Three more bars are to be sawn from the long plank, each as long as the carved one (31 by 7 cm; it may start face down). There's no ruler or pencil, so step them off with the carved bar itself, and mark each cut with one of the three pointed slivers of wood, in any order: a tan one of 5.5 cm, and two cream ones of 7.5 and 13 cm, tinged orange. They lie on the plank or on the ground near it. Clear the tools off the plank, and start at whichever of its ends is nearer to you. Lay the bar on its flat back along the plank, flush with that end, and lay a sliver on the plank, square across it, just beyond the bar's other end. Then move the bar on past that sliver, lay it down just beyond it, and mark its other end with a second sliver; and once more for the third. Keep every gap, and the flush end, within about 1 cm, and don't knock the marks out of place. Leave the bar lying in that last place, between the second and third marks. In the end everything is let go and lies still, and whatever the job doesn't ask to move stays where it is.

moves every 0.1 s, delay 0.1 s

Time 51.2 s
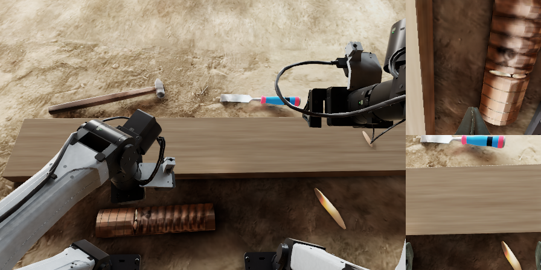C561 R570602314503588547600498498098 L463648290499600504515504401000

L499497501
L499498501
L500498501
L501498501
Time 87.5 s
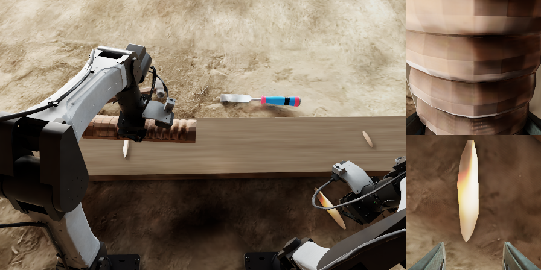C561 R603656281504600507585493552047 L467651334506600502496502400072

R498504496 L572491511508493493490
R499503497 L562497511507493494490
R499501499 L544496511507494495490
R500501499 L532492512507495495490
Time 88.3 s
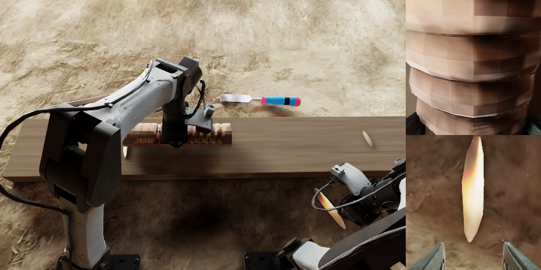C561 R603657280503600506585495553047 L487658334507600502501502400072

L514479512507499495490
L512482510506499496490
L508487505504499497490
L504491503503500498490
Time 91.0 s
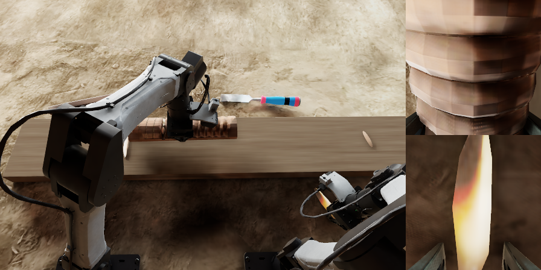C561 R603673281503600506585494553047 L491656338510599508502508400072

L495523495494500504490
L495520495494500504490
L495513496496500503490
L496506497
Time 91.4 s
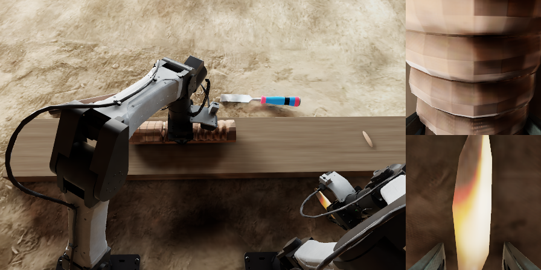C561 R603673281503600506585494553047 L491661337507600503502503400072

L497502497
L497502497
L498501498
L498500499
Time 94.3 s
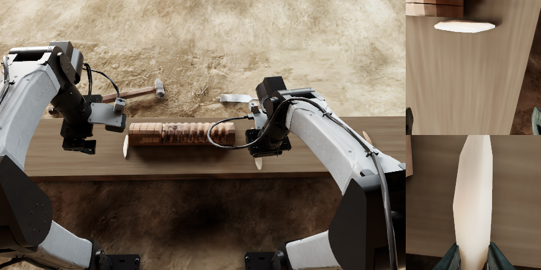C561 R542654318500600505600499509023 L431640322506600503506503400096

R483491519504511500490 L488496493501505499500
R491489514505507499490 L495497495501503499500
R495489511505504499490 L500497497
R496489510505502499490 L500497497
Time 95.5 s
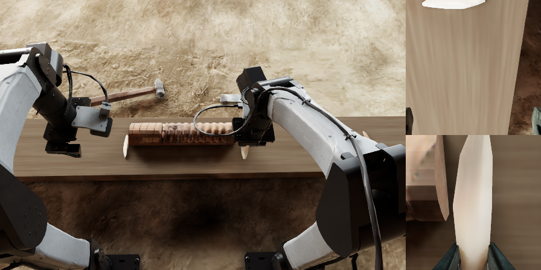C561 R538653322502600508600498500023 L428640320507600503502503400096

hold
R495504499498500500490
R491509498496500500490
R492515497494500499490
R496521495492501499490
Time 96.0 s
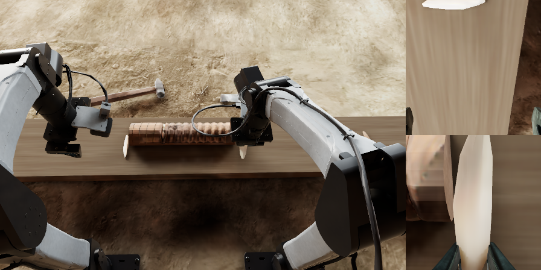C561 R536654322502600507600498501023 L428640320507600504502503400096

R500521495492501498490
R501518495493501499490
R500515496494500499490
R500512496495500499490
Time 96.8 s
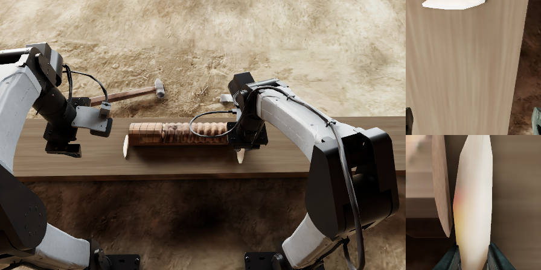C561 R536659321504600500600496501023 L428640320508600504502503400096

R500506497
R500505497
R500504498
R500502498
R500502498
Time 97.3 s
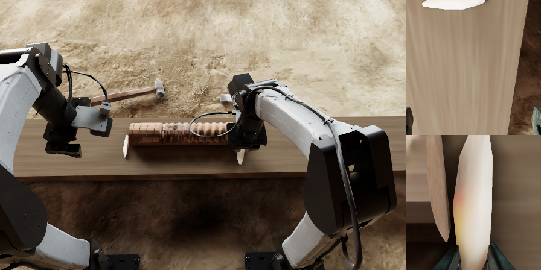C561 R536660321504600499600496501023 L428640320508600504502503400096

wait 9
R501500499499500500518
R501500499500500500518
R500498499500500500515
R500496499
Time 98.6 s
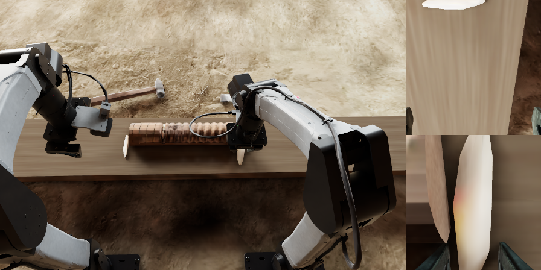C561 R536660321504600499600496501040 L428640320508600504502503400096

R500492500503500501500
R499487502505500501500
R499479503507500502500
R499469505509500502500
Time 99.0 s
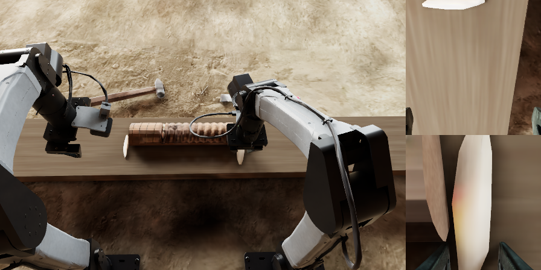C561 R536659321504600499600496501040 L428640320508600504502503400096

R490460508509492502500
R481454512508484502500
R463459522510466502500
R451468525511450501500
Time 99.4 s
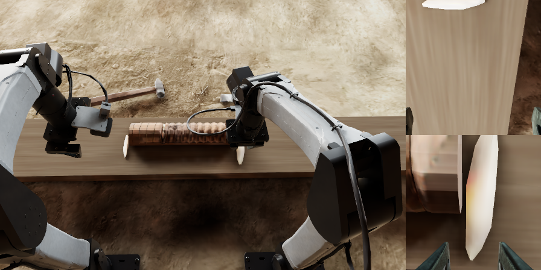C561 R532650322503600504599497513040 L428640320508600504502503400096

R445481524509440499500
R444489521507435497500
R444489522508434497500
R443487523509432497500
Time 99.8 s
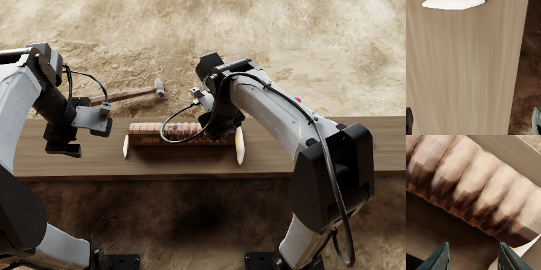C561 R514647331498599510574494567040 L428640320508600504502503400096

R446487522510434497500
R448488520509437497500
R461489515508450497500
R471490513507461498500
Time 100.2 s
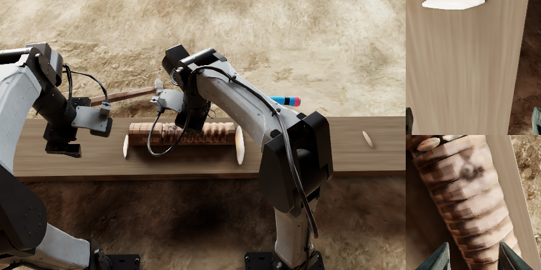C561 R497645338493599514522488597040 L428640320508600504502503400096

R484491508505476499500
R491491507504486500500
R494492504503492501500
R495492504503495501500
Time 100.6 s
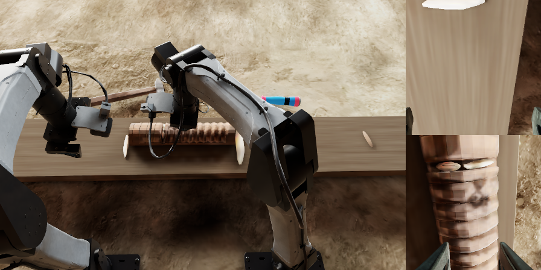C561 R493645340492599514504486599040 L428640320508600504502503400096

R495492503503497501500
R495492503503497501500
R495493503502498501500
R497495502
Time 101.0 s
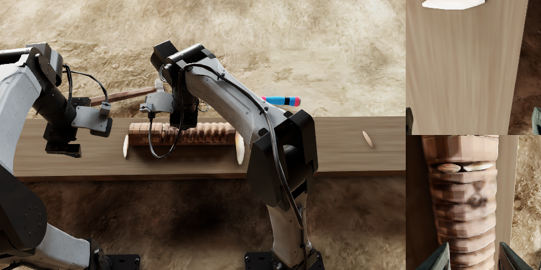C561 R492644341490598516502484599040 L428640320508600504502503400096

R499498501
hold
hold
R500508499498500499540
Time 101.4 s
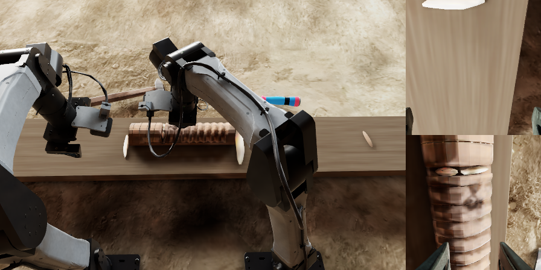C561 R492643341490598516501484599040 L428640320508600504502503400096

R500514500497500498540
R500524499495500496536
R500529499494500495517
R500530499494499495508
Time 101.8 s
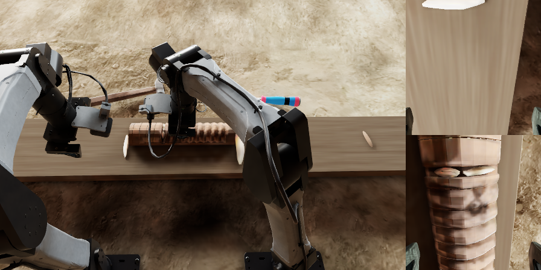C561 R492649341494599512501488599095 L428640320508600504502503400096

R501530499494500495500
R501526499495500496500
R501522500496500497500
R501514500498500498500
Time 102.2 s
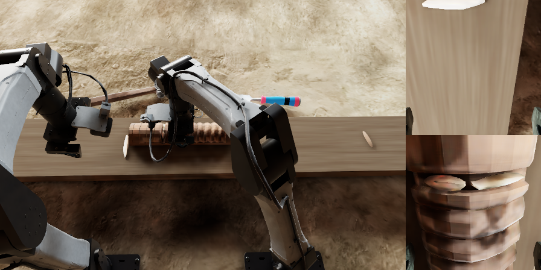C561 R492659340499600504500496600095 L428640320508600504502503400096

R501509501
R500504501
R501504501
R501504500
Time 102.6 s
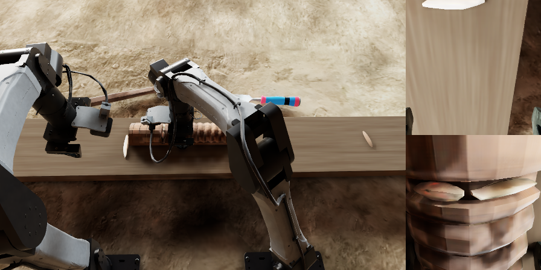C561 R492660340499600504500496600095 L428640320508600504502503400096

R501504500
R501504500
R501504500
R502504499
R502504498
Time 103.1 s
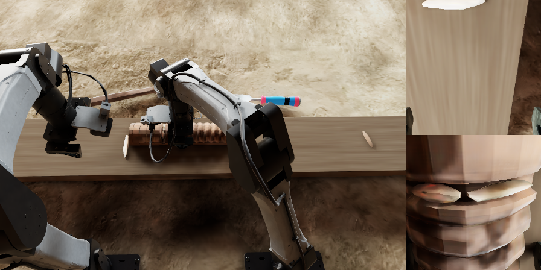C561 R492660341499600505500495600095 L428640320508600504502503400096

R502504498
R502504498
R502503498
R502503498
R502503498
R502502498498500499460
R502500498498500499460
R501500499499500499460
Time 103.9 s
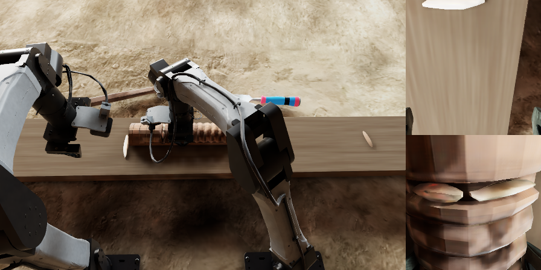C561 R492660341499600505499495600072 L428640320508600504502503400096

R501500499499500499460
R501499499499500500460
R501497499499500500460
R500492499500500500490
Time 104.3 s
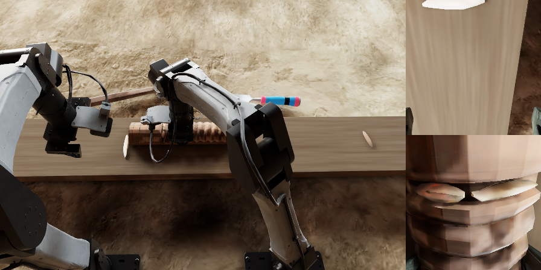C561 R492660341499600505499495600072 L428640320508600503502503400096

R500488500501500501490
R499479501504500503490
R498470502506500504490
R502452501506500504490
R505433501506500505490
R526428503508500505490
R543430510513500507490
R563443509513501506490
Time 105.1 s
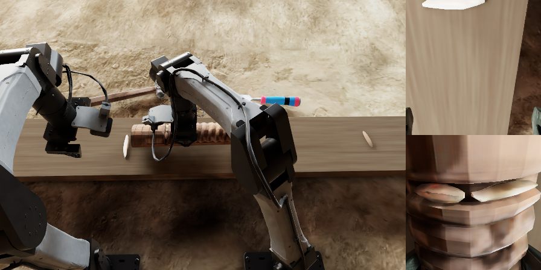C561 R498652338501600502498498600072 L428640320508600503502503400096

R576458504510501504490
R577471501508499502490
R576477499507497501490
R574476499508496501490
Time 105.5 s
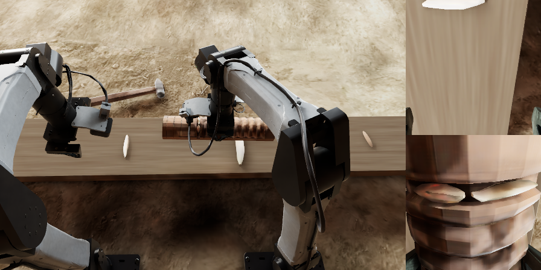C561 R524650338501600503503496600072 L428640320508600503502503400096

R574474500509496501490
R574474500510495501490
R575476501510495500490
R574480500509495499490
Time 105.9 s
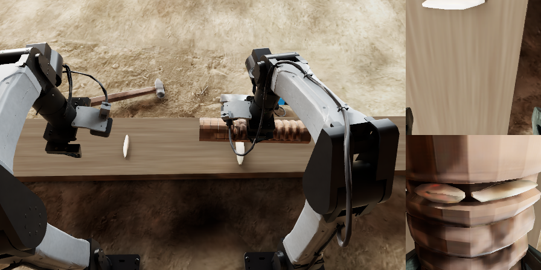C561 R550650338501600505504495600072 L428640320508600503502503400096

R573482499509495498490
R563488499509494498490
R555491500509494498490
R536491501508494499490
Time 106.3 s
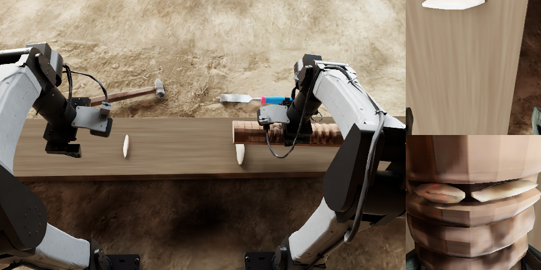C561 R572654337501600506503494600072 L428640320508600503502503400096

R523490503507495499490
R511486504506497500490
R505483505506498500490
R504483505506499500490
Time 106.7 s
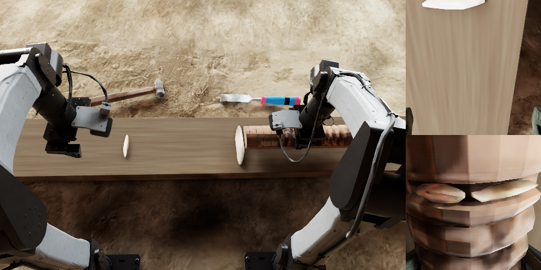C561 R577655337501600507499493600072 L428640320508600503502503400096

R503483505506500500490
R503483505506501500490
R504482506506501500490
R503482506506501500490
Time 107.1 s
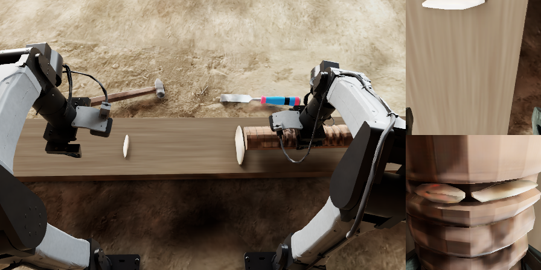C561 R578656336501600507498493600072 L428640320508600503502503400096

R502482506506501500490
R501484507506500500490
R501488506504500500490
R501494505
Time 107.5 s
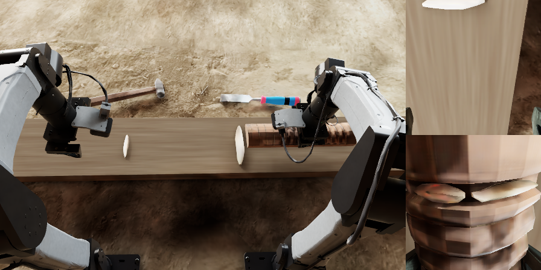C561 R578652337501599512499488599072 L428640320508600503502503400096

R501497502
R500499501
hold
hold
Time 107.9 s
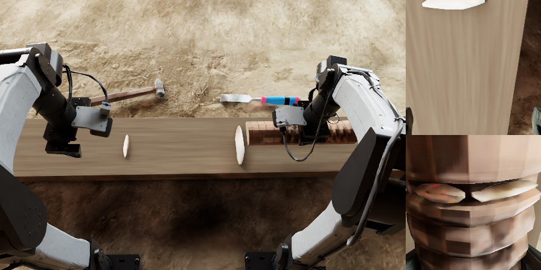C561 R578651338501599513499487599072 L428640320508600503502503400096

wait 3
R499509499498500499490
R498516498496500499490
R498523497493501500490
R498531495490501500490
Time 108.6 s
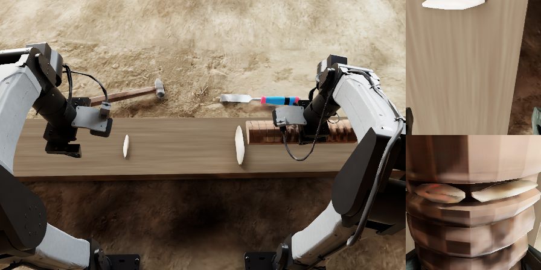C561 R578651338501599513499487599072 L428640320508600503502503400096

R499532494490501500490
R499527494491501500490
R499519495494501499490
R499516495495501499490
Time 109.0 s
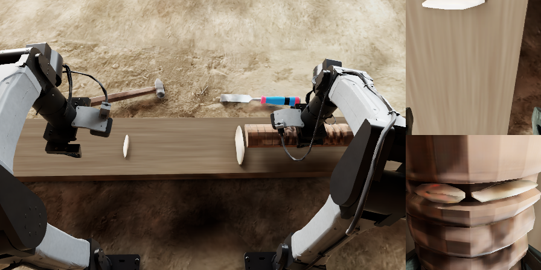C561 R578656338500600508499492600072 L428640320508600503502503400096

R499516495495501499490
R499516495495501499490
R499516495495501499490
R499514495495500499490
R498510494496500500490
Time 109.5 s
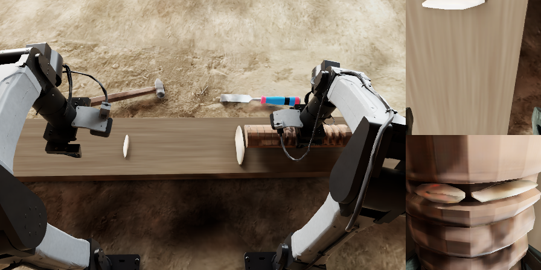C561 R578658338500600506500494600072 L428640320508600503502503400096

R498507495
R499504496
R499502498
hold
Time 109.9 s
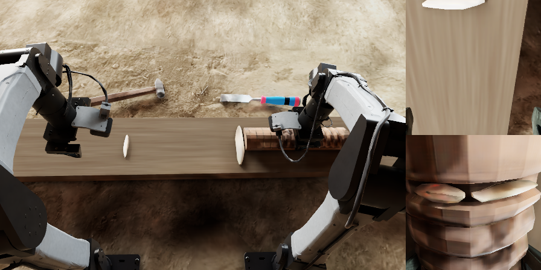C561 R578659337500600504500496600072 L428640320508600503502503400096

hold
hold
R500500499500500500525
R500499500500500500525
R500499500500500500521
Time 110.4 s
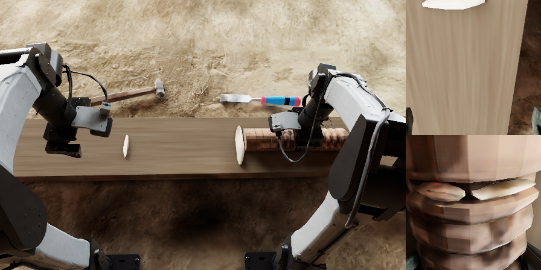C561 R578660337501600504500496600095 L428640320508600503502503400096

hold
R500498500
R500496501501500500500
R500491501503500499500
R500486502504500499500
R500476503506500498500
R501467504508500498500
R507449505508503498500
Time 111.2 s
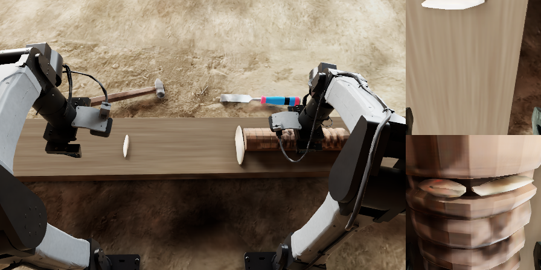C561 R578657337501600505499495600095 L428640320508600503502503400096

R514435506508506499500
R542446509509526499500
R567464507510546499500
R584484501508560501500
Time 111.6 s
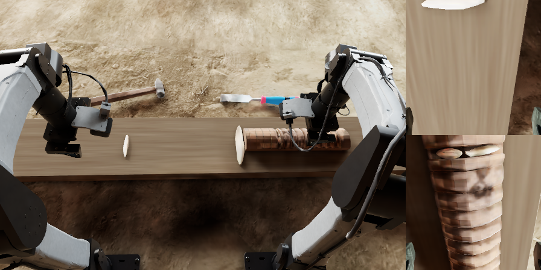C561 R588641337504599511519488598095 L428640320508600503502503400096

R586496499505564503500
R586503499504566505500
R586502500505567505500
R580503500507565503500
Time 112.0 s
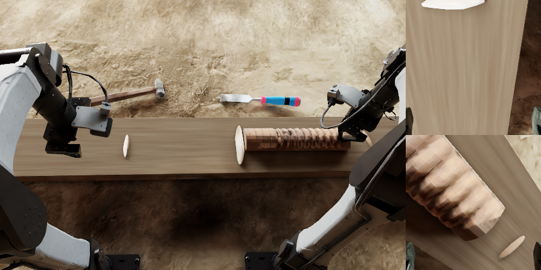C561 R618641334509599509576487564095 L428640320508600503502503400096

R574506501507563503500
R548513500505543503500
R529519501504526502500
R512513501503512501500
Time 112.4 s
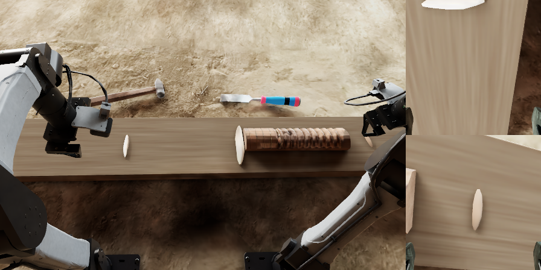C561 R636645332512599509597486519095 L428640320508600503502503400096

R505508500501506501500
R500508498500503502500
R501506499
R501506498
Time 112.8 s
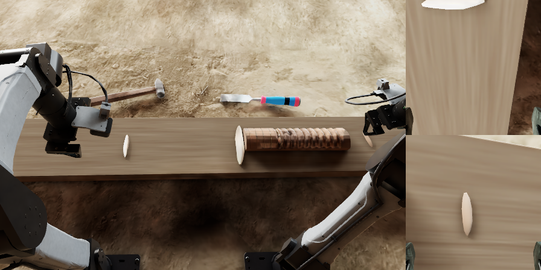C561 R637646333513599510598485515095 L428640320508600503502503400096

R501505499
R500505499
R500505499
R500503499
